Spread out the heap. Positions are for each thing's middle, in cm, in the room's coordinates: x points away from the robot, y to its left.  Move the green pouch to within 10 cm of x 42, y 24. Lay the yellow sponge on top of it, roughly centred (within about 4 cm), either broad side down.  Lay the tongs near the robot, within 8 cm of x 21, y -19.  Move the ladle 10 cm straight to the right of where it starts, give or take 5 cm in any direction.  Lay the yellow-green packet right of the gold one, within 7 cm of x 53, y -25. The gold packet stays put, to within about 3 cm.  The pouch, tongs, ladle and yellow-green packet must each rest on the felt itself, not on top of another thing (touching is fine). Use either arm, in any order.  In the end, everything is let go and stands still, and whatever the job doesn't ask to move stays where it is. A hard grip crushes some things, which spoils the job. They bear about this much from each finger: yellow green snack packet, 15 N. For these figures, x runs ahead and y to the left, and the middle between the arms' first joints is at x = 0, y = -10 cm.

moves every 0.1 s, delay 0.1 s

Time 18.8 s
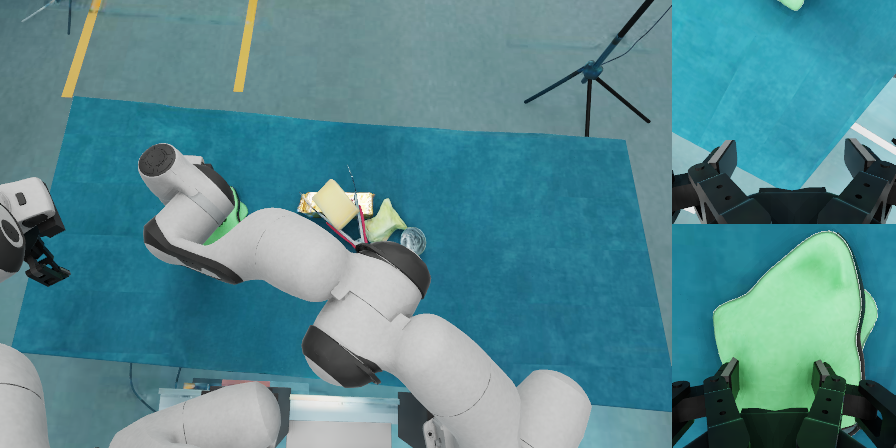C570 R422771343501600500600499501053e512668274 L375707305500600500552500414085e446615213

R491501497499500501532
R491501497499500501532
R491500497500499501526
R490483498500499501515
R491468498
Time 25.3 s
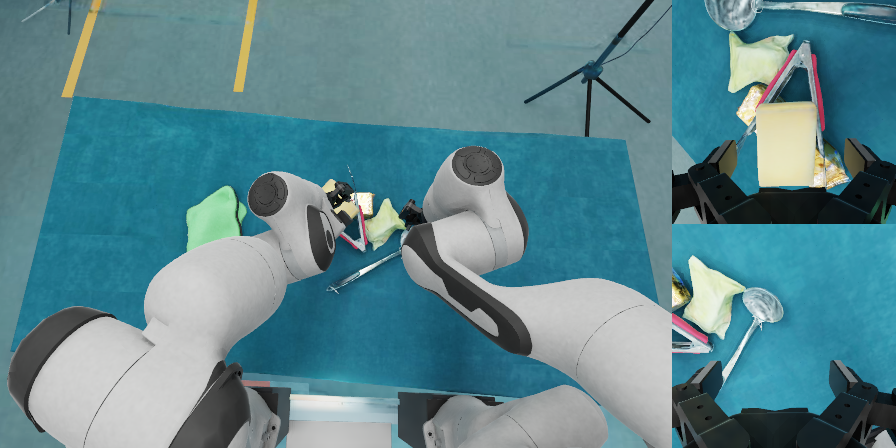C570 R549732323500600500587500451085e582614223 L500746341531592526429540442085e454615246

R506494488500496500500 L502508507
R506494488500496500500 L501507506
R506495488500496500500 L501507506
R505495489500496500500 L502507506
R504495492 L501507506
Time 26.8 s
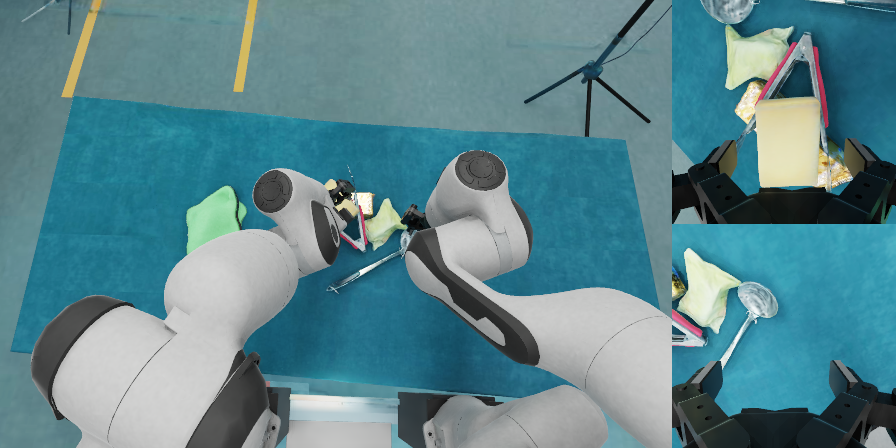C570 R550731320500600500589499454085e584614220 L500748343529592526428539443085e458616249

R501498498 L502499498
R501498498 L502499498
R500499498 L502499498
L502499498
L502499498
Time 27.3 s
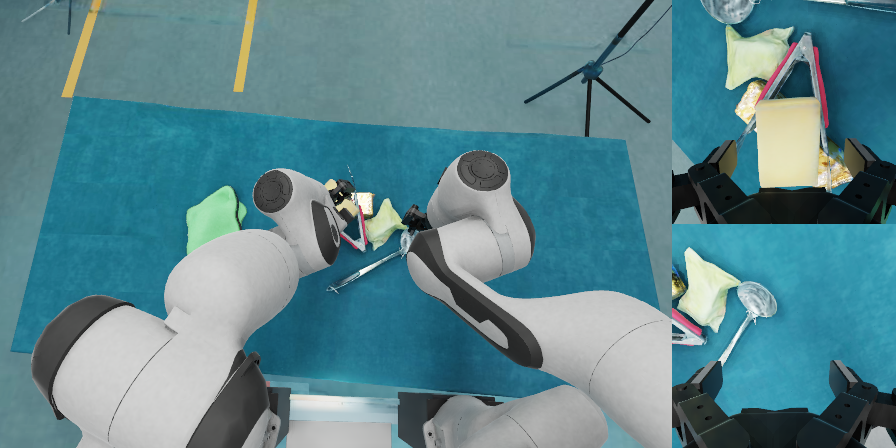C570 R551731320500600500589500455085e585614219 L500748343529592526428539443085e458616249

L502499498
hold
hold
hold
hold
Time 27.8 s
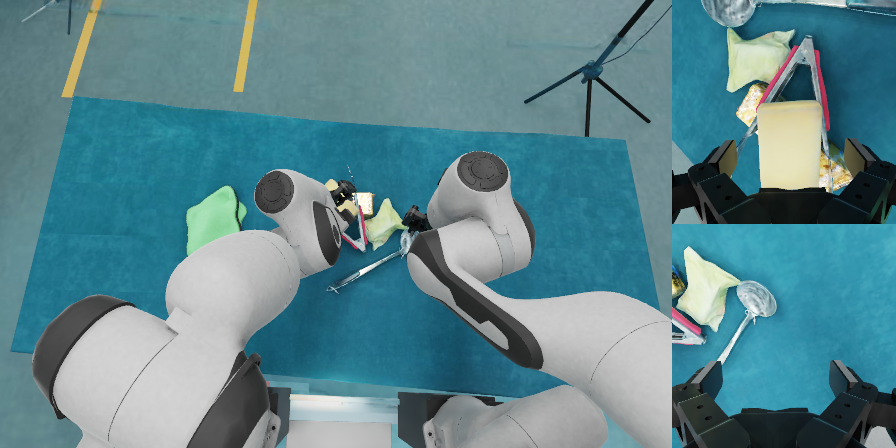C570 R551731319500600500589500455085e585614219 L501748343529592526428539443085e458616249

hold
hold
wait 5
L503508502
L505517505500499500500
L508525508
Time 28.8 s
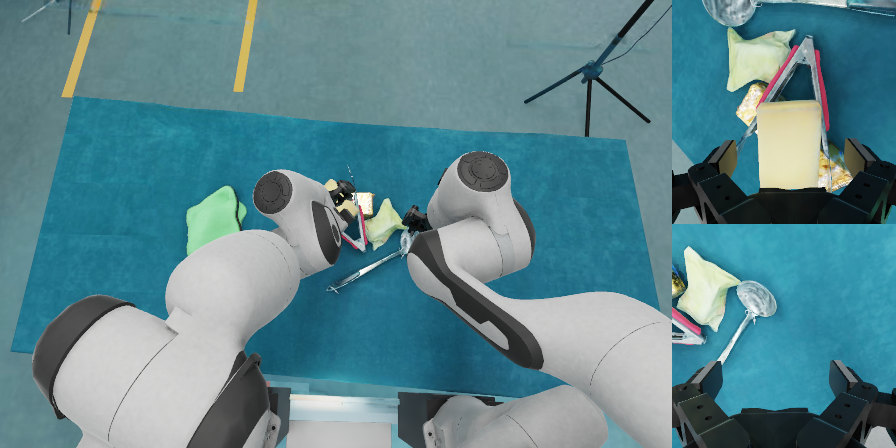C570 R551731319500600500589500455085e585614219 L501748343530592526429540442085e459616249

L508531512
L507532514499500503500
L504527514499500504500
L502523514499500503500
L502519512
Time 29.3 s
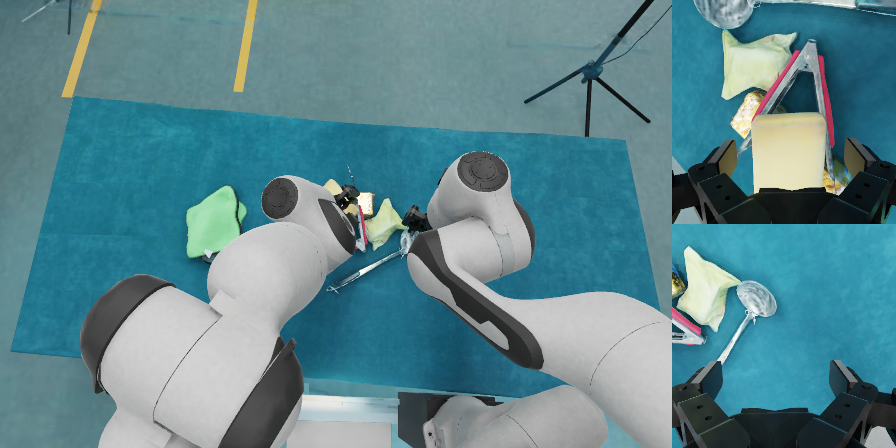C570 R551731319500600500589500455085e585614219 L504755343531592525429540442085e467618254

L502516511
L501514509
L501514509
L502514508
L502515509
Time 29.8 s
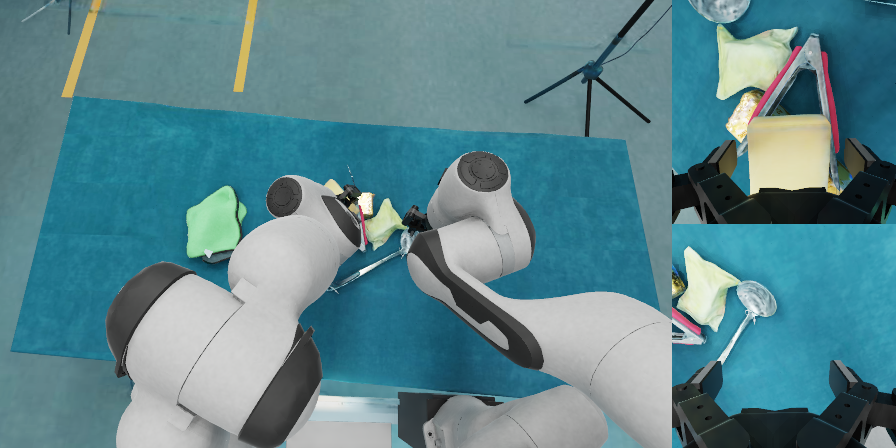C570 R551731319500600500589500455085e585614219 L505759345531592525429540442085e471621258

L501512508
L500510507
L499508507
L499506506
L499506506
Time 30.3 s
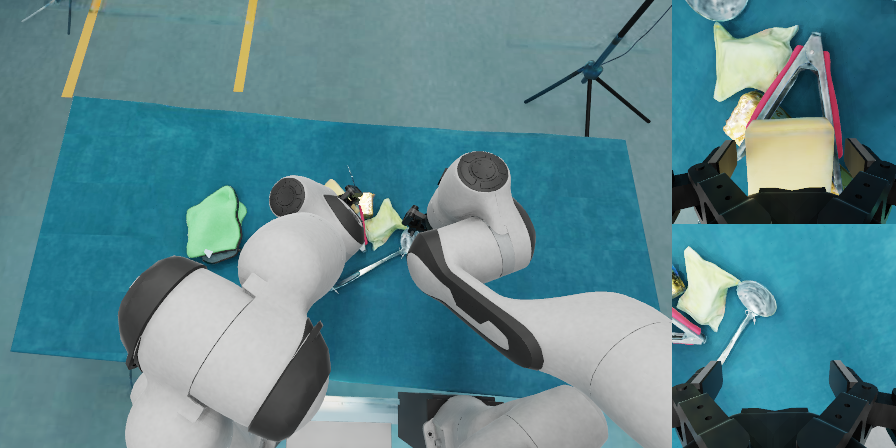C570 R551731319500600500589500455085e585614219 L505761346530592525429539442085e473622259

L499506505
L499506505
L499506505
L498506505
L498506505
L498506505
L499506505
L499506505
L499505505
L499505504
L499504504
L499504504
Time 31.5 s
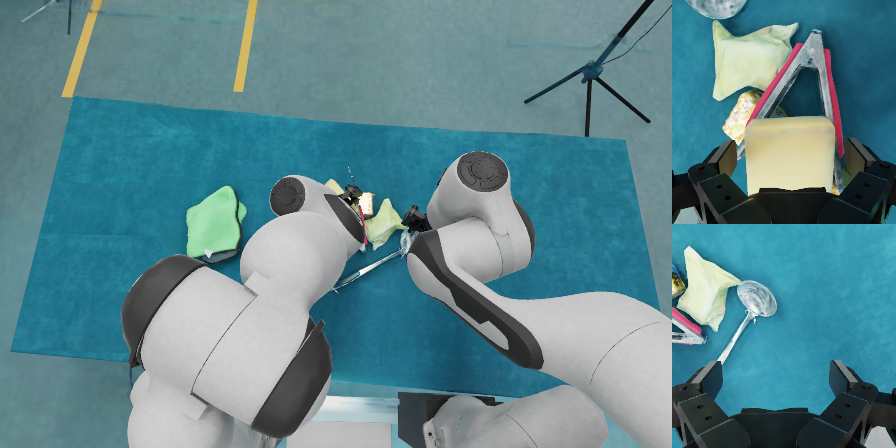C570 R551731319500600500589500455085e585614219 L505762346530592525429539442085e473622260

L499503504
L499504504
L499504504
L499504503
L499504503
L499504503
L499503503
L499503503
L499503503
L500503503
L500503503
L500502503
L500502503
L499502503
L499502503
L499502502
L499502502
L500502502
L500502502
L500502502
R500500500500500500460 L499502502501500501460
R500500500500500500460 L499502502501500501460
R500500500500500500460 L499502502500500501460
R500500500500500500474 L499502503500499501460
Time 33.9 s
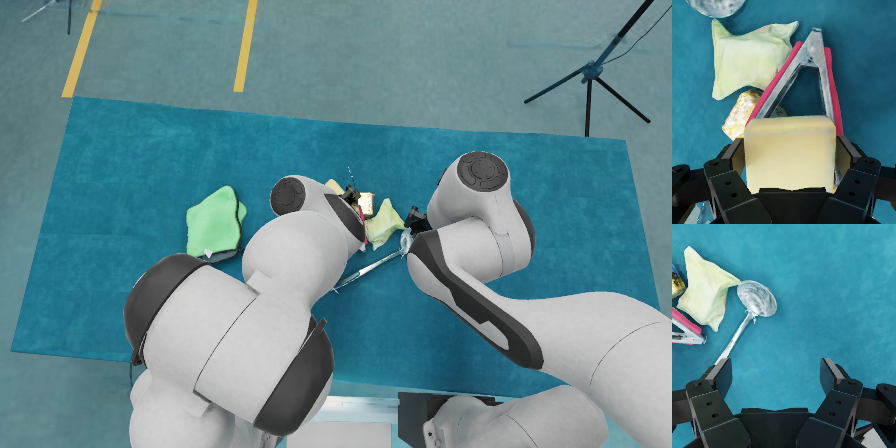C570 R551731319500600500589500455063e585614219 L505762346530592525428539442066e473623260

R500500500500500500488 L499502503500499501460
L499502502500499501460
L499488502500499501460
L499475502
L498460502
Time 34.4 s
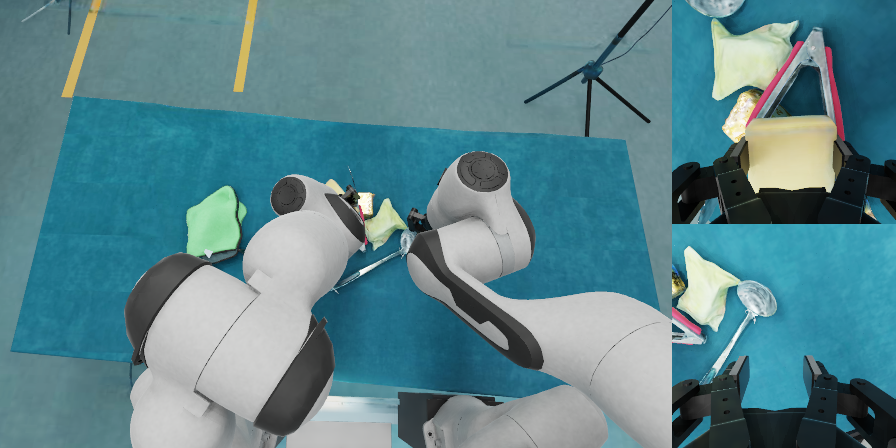C570 R551731319500600500589500455044e585614219 L505762347530592525428539442061e473622260

L497448499
L496441492
L497453485
L484466479497498498490
L470479477495497500490
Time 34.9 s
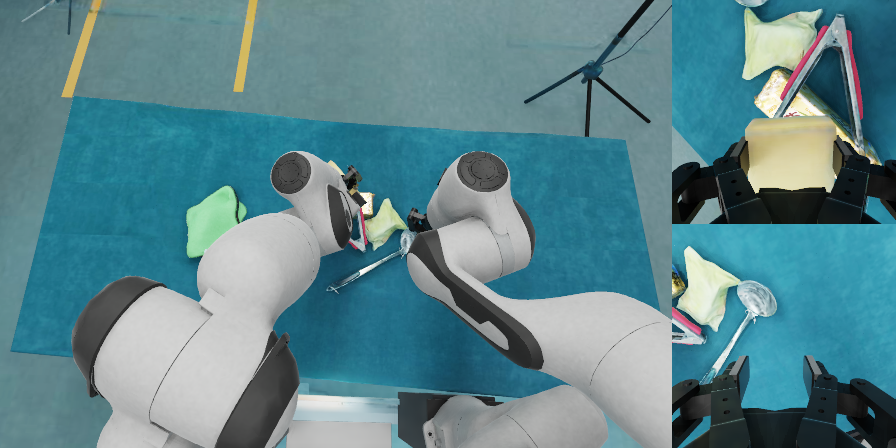C570 R551731319500600500589500455044e585614219 L505747351527592527428538442061e464618253

L458485477493495502490
L464489481495496501490
R496504500500503500500 L462491481495495501490
R492508499500505500500 L461493481495496501490
R488511499500507500500 L457496480494495502490
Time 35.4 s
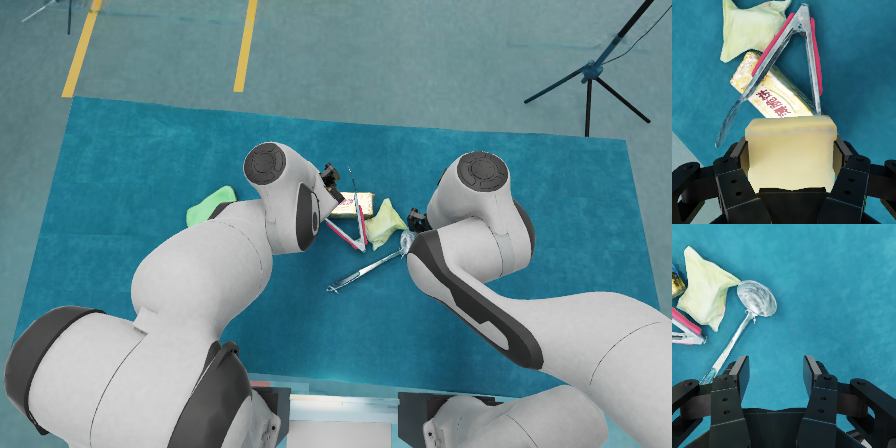C570 R551731319500600500589500454044e585614219 L491743349523595522429532437061e453615248

R488511500500507500500 L465496482495496502490
R483516500500509500500 L464498482495495502490
R478521501500512500500 L463500482495495502490
R474526501500514501500 L458502482494495503490
R476525501499512501500 L466501483495496502490
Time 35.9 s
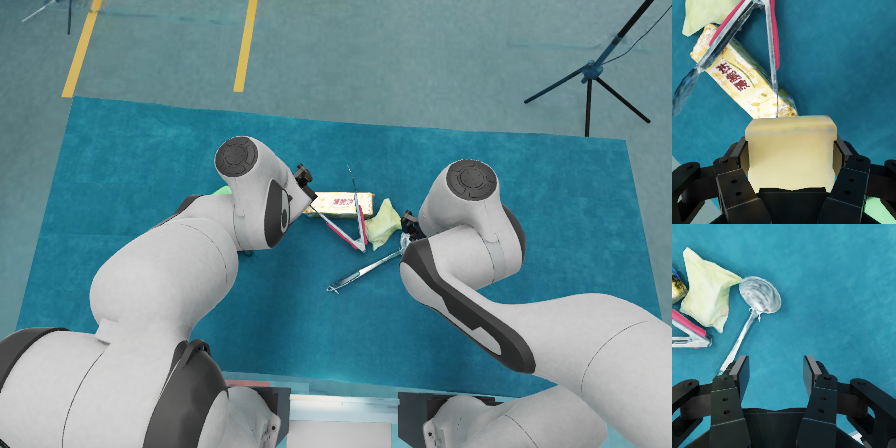C570 R547734318501600501584500446044e584614220 L476744347518597517431525432060e448614246

R475527500498513501500 L465501483495495503490
R473527501498515501500 L464501483496495503490
R470529501498517501500 L459502483495495504490
R474525501498514501500 L467501484496496502490
R474526501498514501500 L465502484496495503490
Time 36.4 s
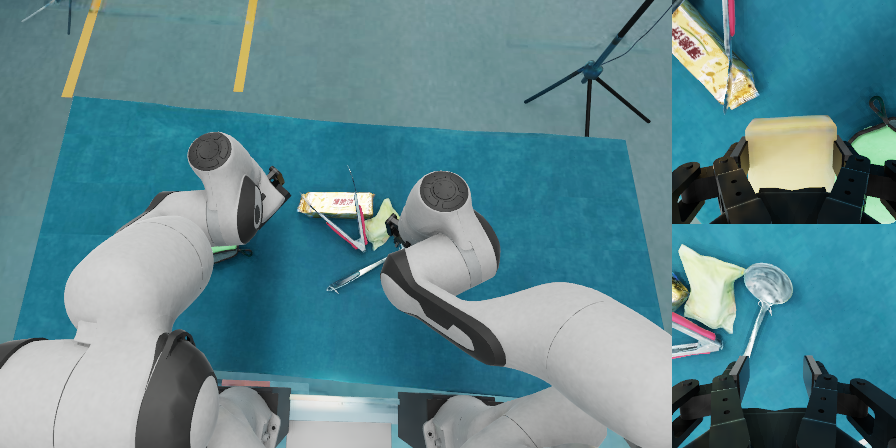C570 R539741317501600502575500434044e579613226 L460746345512599512434517427060e446614245

R473527501498515502500 L464502485495495503490
R470528502498516502500 L459503484495495504490
R474524502498514501500 L467502487496496503490
R476523503498513501500 L465504489496496504490
R476522504498512501500 L463506489495496505490
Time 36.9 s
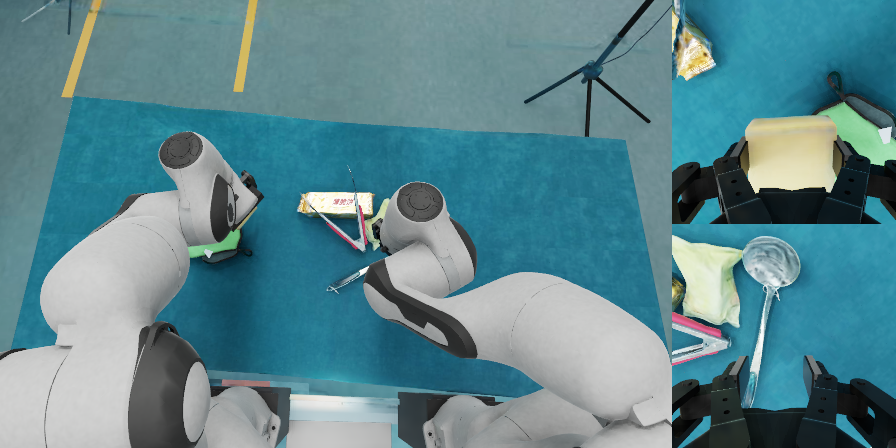C570 R532748316501600502565501424044e573613233 L446748342508599507437511423060e444614245

R475522505498513501500 L457509490494496506490
R478519505498511501500 L463509492495497505490
R479518505498510501500 L466517494495497506490
R480517505498509501500 L472523495496499506490
R481516505498508502500 L475527496496499506490
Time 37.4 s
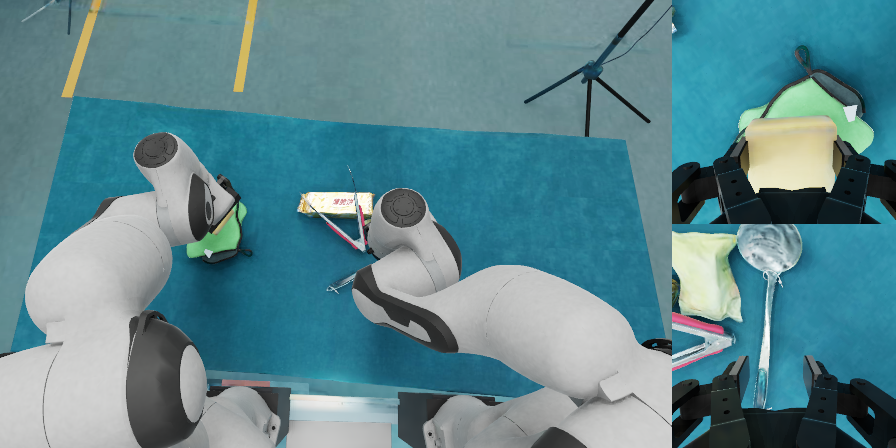C570 R527752316501600502556501417044e569614237 L433750339505600503442505419060e443615247

R484514505498507502500 L481523498497500505490
R487511505498505501500 L487522501499500504490
R489509506498504501500 L493520503
R490508506498504501500 L496519503
R490508505498504501500 L498518502
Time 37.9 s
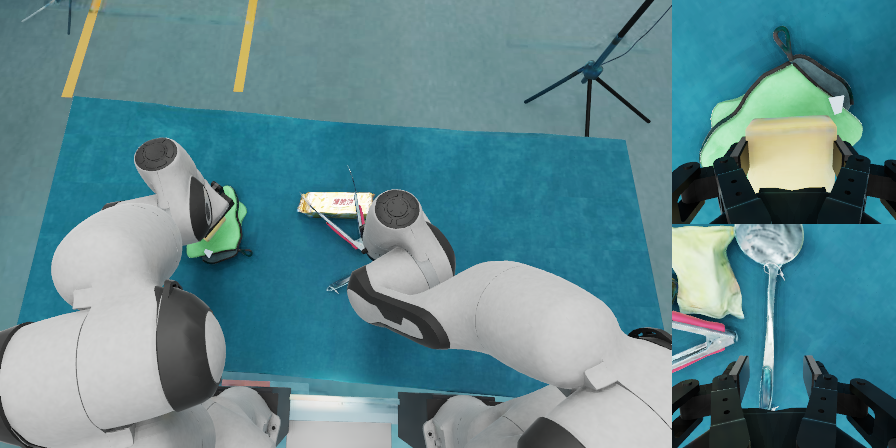C570 R525754316501600502553501415044e567614239 L428757338501600499442500418060e446616254

R491508505498504501500 L500515502
R491508504498503501500 L500514503
R491508504498503501500 L500513503
R491508504498503501500 L500513503
R491508504498503501500 L499512503
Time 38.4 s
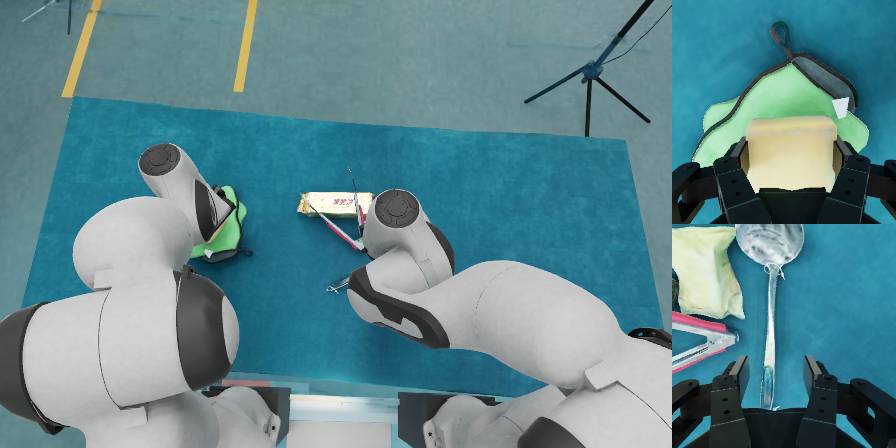C570 R525754316501600502553501415044e567614240 L428762338501600499442500419060e449618259

R491508504498503501500 L499509502
R491508504498503501500 L499506502
R492508505498502501500 L499504503
R494506505 L499503503
R497504504 L499503502
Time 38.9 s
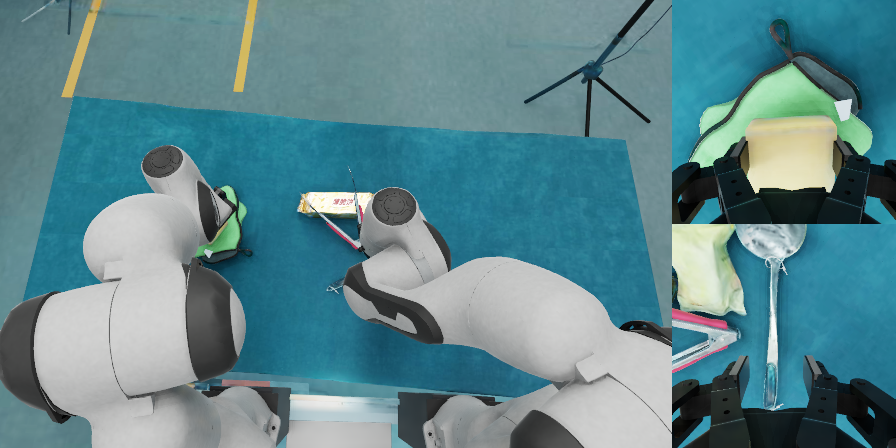C570 R523755316500600500551500414044e566614241 L428764338501600499442500419060e450619261

R499501502 L499503502
L499503502
L499503502
L499503502
L500503502
L500503501
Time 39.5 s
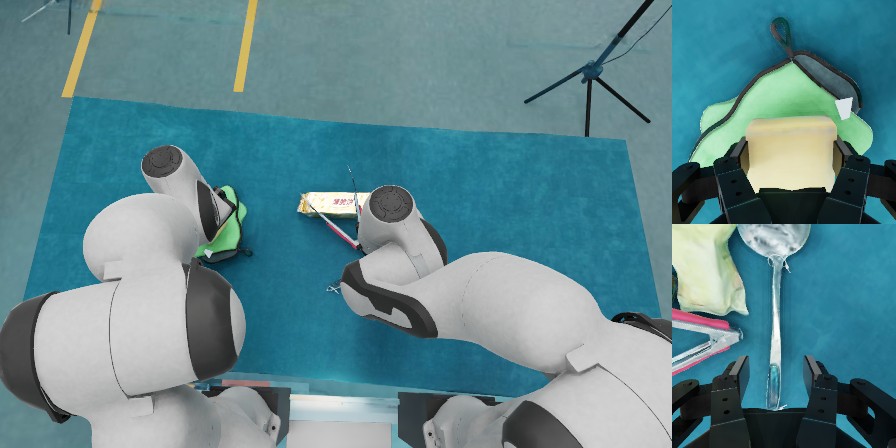C570 R522756317500600499551499414044e565615243 L427764338500600500442500419060e450619261

L500503500
L500502500
hold
hold
hold
hold
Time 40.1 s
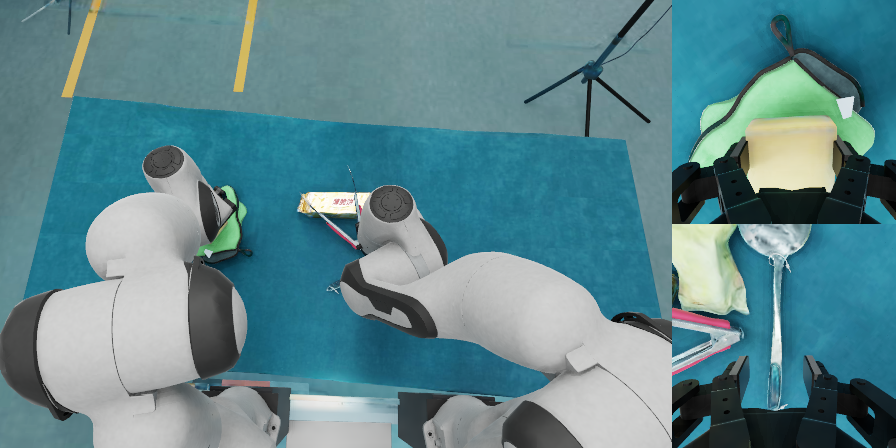C570 R522756317500600500551500414044e565615243 L427764338500600500442500419060e450619261

hold
hold
hold
hold
hold
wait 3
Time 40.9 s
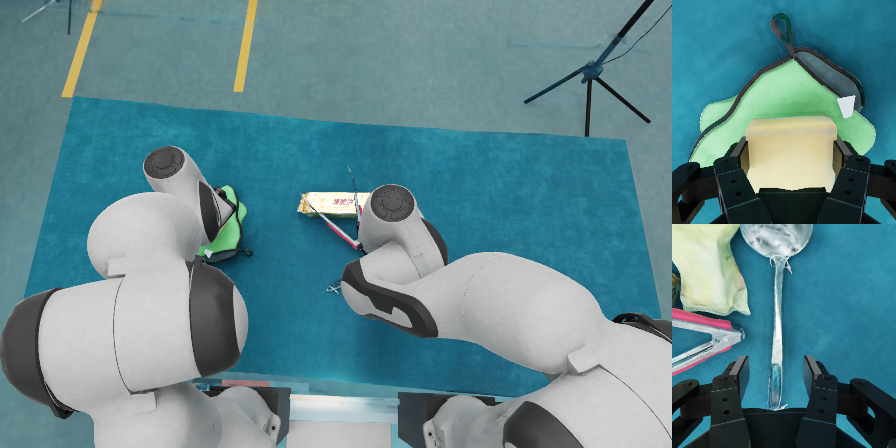C570 R522756317500600500551500414044e565615243 L427764339500600500442500419060e450619262

hold
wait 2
R501513499 L501500499500500499525
R500525499 L501500499500500499525
R500539499 L501500499499500500525
R499552500 L501500499499500500520
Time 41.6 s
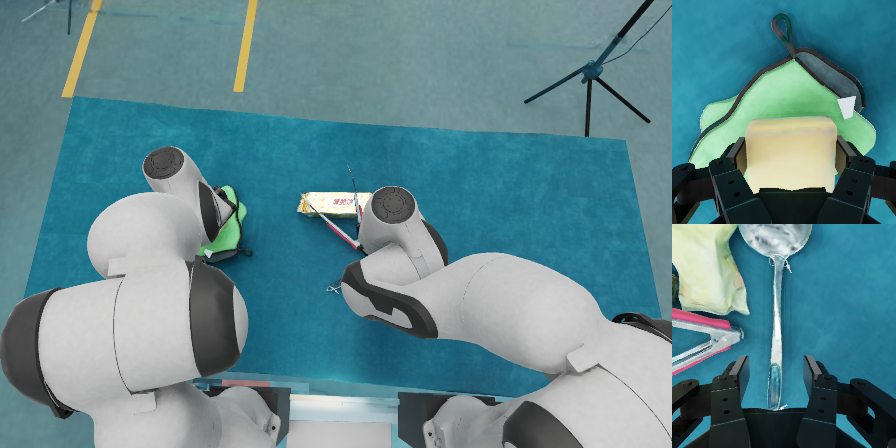C570 R522757317499600500551500414044e564615244 L427765338500600500442500418071e450619262

R499546501 L500500500499500500508
R499543503 L500490500
R499537504 L500481500
R497530506 L500467500
R496525507 L501457500
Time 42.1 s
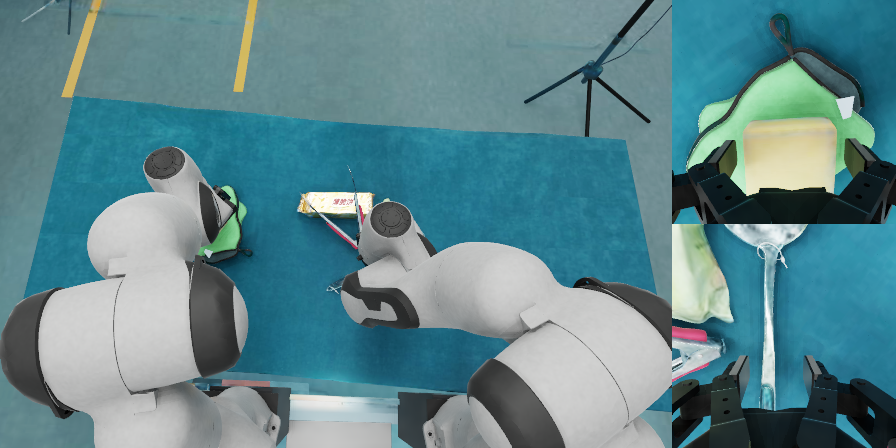C570 R523770315500600500551500414044e558619253 L427764338499600500442499419085e450619261

R496521507 L502454500
R495516507 L503455498
R496513507 L502461496
R496510507 L500467495
R496509507 L499473495
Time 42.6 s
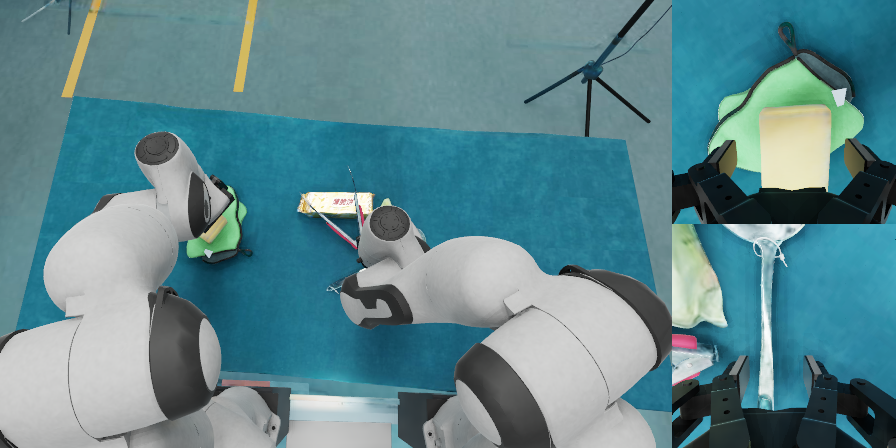C570 R523774315500600500551500414044e556620256 L428754340500600500441500419085e445616252

R496509507 L497477495
R496509507 L496479495
R496509507 L495480495
R496509506 L494479495
R497508504 L494478495
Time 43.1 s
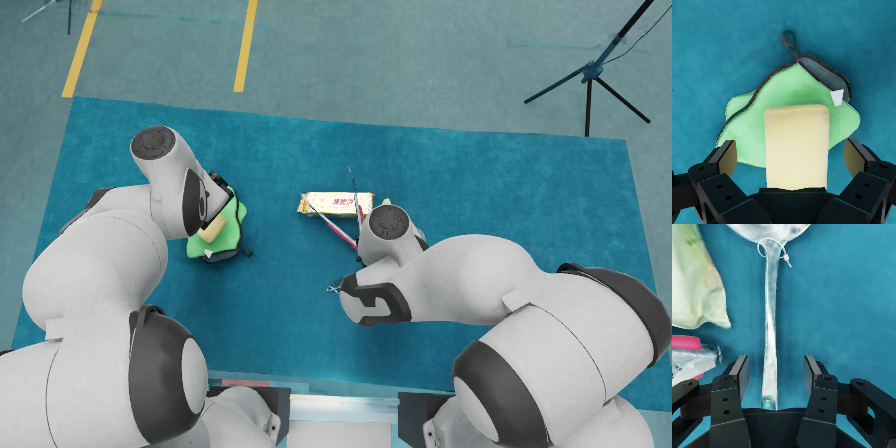C570 R523775316500600500551500414044e555621257 L429749340501600500441501419085e443615247

R498505502 L494480495
R499502501 L494483495
L494486495
R500497499 L494488495
R500496499 L494488494
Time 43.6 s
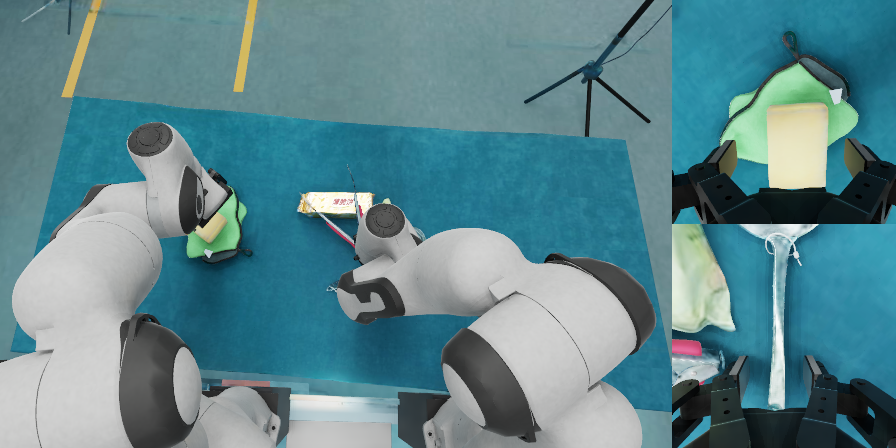C570 R522777317500600499551499414044e553623260 L429746340501600501441501419085e441614245

R501496499 L494488494
R501496499 L494488495
R501496499 L494488495
R501496499 L494488495
R501496499 L494488495
R501496499 L494488495
R501496499 L495489496
R501496499 L497492497
R501496499 L498496498
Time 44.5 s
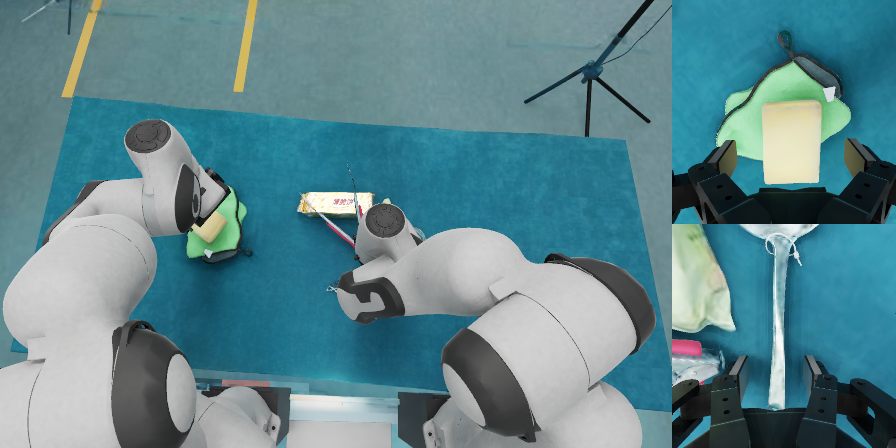C570 R522777317500600499551499414044e553623260 L428744339500600499442499419085e441614243

R501496499
R501496499 L500503499
R501496499 L500504499
R501497498 L501504499
R501499497 L501504499
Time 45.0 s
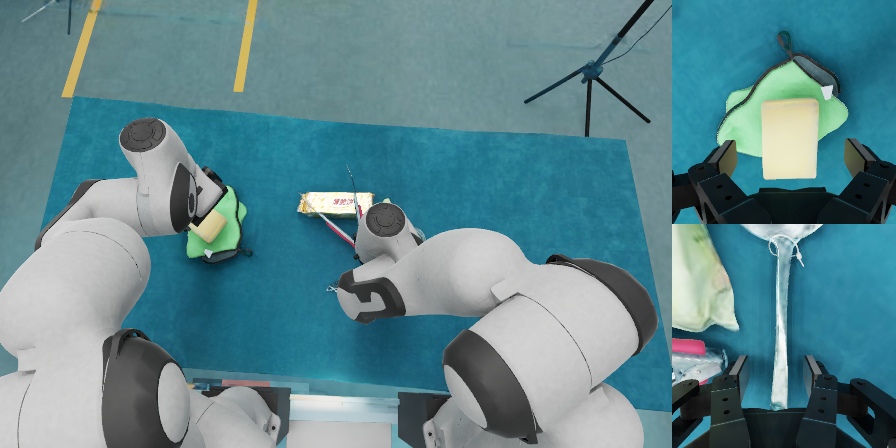C570 R522776318500600500551500414044e554622260 L427742339500600500442500418085e440614241

R502500496 L501504499
R502500496 L501504499
R502500496 L501504499
R502500496 L501504499
R502500496 L500503500
R502500496 L500502501
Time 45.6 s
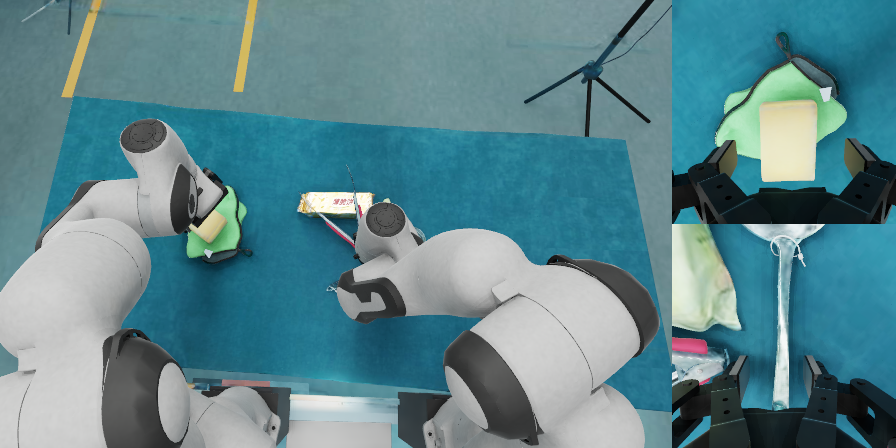C570 R522776318500600500551500414044e554622260 L427743338500600499442500418085e440614241

R502500496 L500502502
R502500496 L500502502
R501500497 L500502502
R501500498 L500502502
L500502502
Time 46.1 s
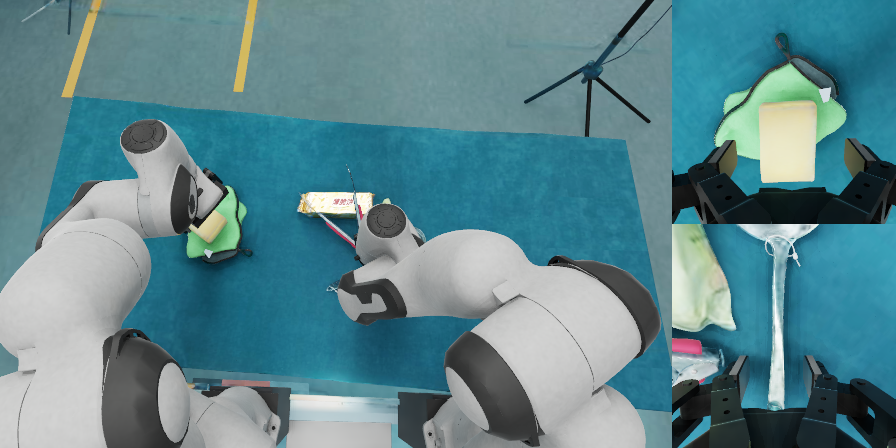C570 R522776317500600500551500414044e554622259 L427743338500600499442499418085e440614241

L500502502
L500502502
L500502502
R499500500500500500460 L500502502501501500460
R499500500500500500460 L500501502501501500460
R500500500500500500460 L500501502501501500460
R500500500500500500470 L500501502500500500466
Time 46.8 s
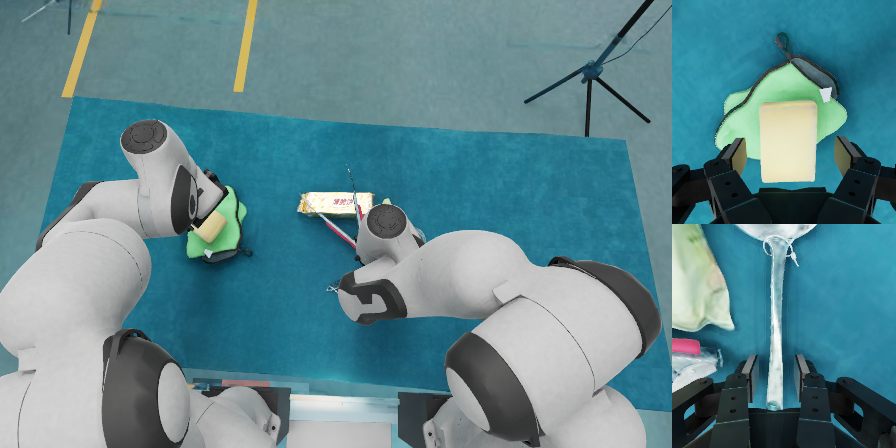C570 R522776317500600500551500414022e554622259 L427743338500600499442500418063e440614241

R499500500500500500485 L500501502500500500481
R500500500500500500488 L500501502500500500491
R499500500500500500488 L500501502
R499500501500500500488 L500501502
L499501502
L499501502
hold
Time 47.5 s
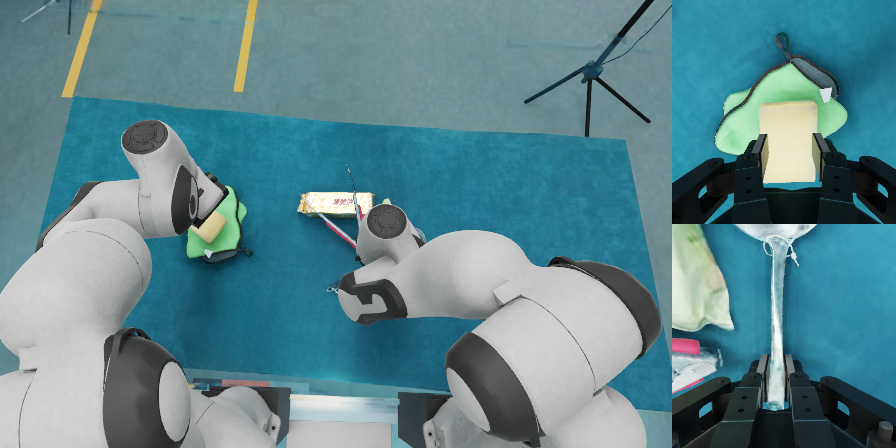C570 R522776317500600500551500414012e554622259 L427743338500600499442500418036e440614241

hold
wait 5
L513501500502501499500
L526503499503501499500
R499493501 L539506497505501498500
R499485501 L550508494505501498500
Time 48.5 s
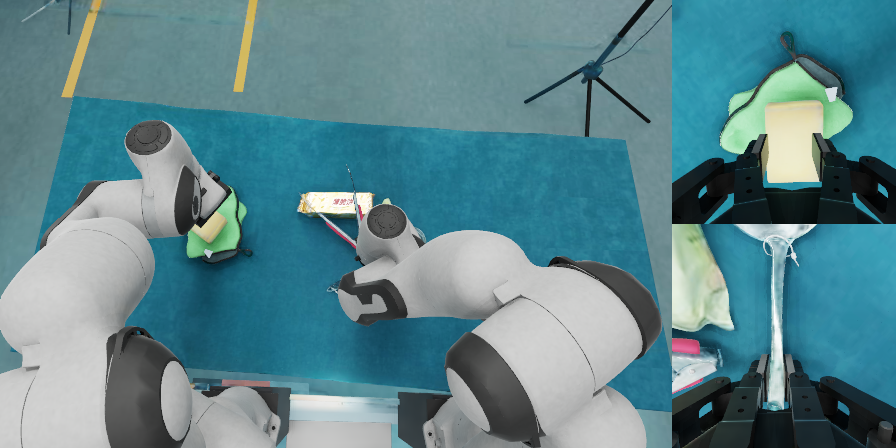C570 R522776317500600500551500414012e554622259 L430744339500600501441501419036e440614242

R500479500 L554508491506501497500
R500469500 L555507490506501497500
R502462499 L554505489507501496500
R503457499 L553504488507500496500
R504466498 L540501489505500496500
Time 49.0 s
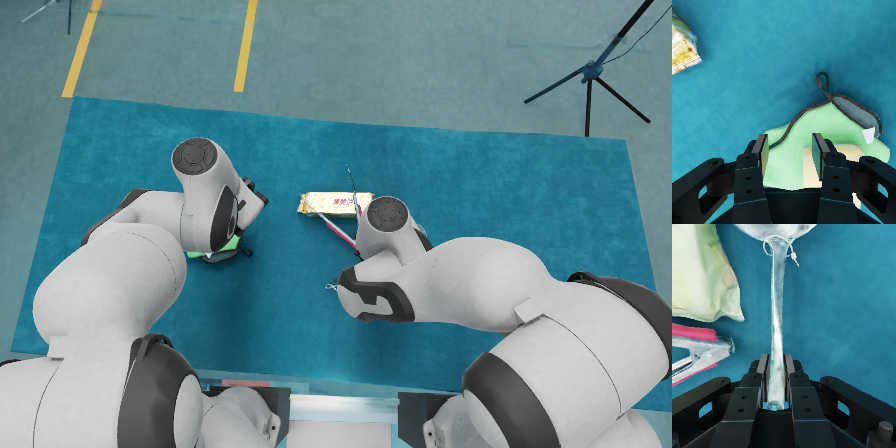C570 R521768317499600499551500414012e558619253 L448748339501600508439507421036e443614242

R519477498 L540500488505500496500
R533488498 L542500489506500495500
R546495497 L548500490506500495500
R541498498 L540500489505500496500
R540505498 L541501489505500497500
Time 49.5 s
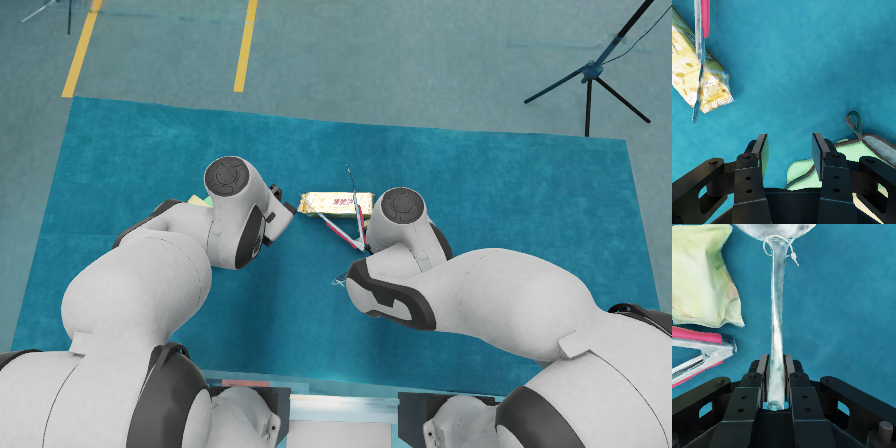C570 R527760318498600499550500413012e564616246 L463750337504599514439514422036e445614243

R539510498 L542502490505500497500
R541516498 L547504490506501497500
R534514499502499498490 L537504491504501497500
R529518500502499498490 L538507491504500498500
R525522501502498498490 L539508493505500498500
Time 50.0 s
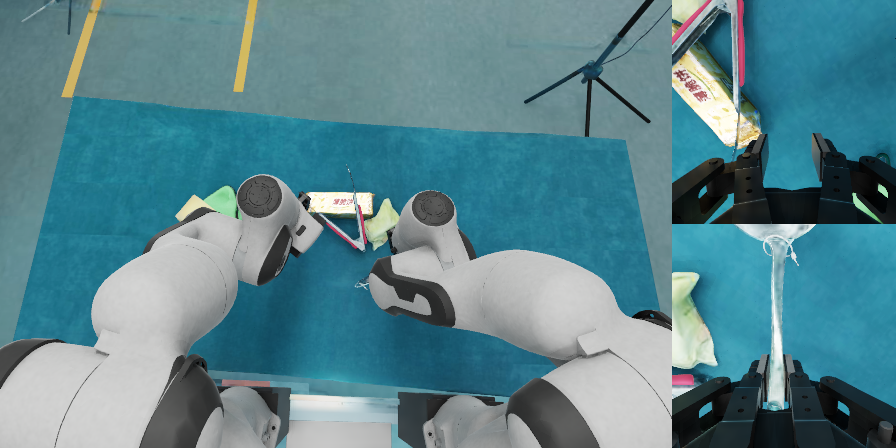C570 R540763316499600498550499413012e567615245 L478751335507598520438520424036e448614243

R524525502502498498490 L543508493505500498500
R521524503 L534507493504501499500
R517524503 L531507493504501499500
R511522503 L526506495504501499500
R508521503 L524504496504501499500
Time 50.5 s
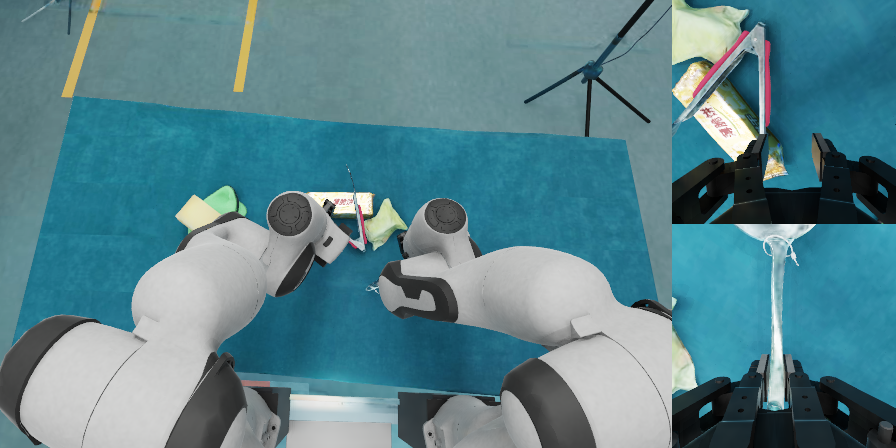C570 R546768316499600499550499414012e566616249 L491754333510596525439526425036e453615246

R507519503 L521503496503501499500
R506517503 L517502498
R505516503 L513501499
R504515504 L511501501502500500500
R503514504 L511500501
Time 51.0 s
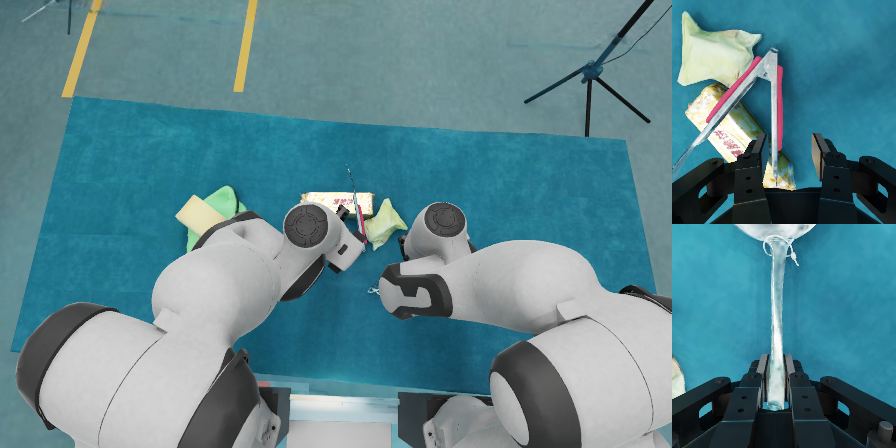C570 R547772316500600499551499414012e565617253 L498755331511596527438528427036e456615248

R503514504 L511501502503500500500
R502514504 L510501502
R502513504 L508501502
R502512504 L505500502
R501510504 L503499502
